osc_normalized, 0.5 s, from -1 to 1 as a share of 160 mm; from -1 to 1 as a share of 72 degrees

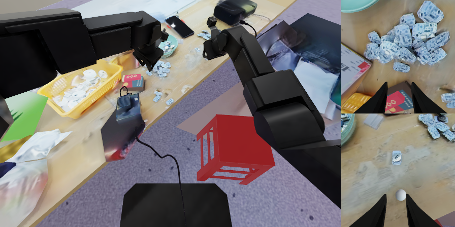R 765 -134 35, 53 24 -81, 40 -92 0, 29. L 677 118 51, 8 15 -99, -61 -77 -17, 35. Base. Camera 219 24 479, 49 0 -87, 0 -100 0

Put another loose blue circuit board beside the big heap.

[-0.369, -0.163, 0.266, -0.001, -0.009, -0.005, 0.40, -0.535, -0.265, 0.071, -0.108, 0.034, 0.290, 0.29, 0.001, 0.001, 0.001]
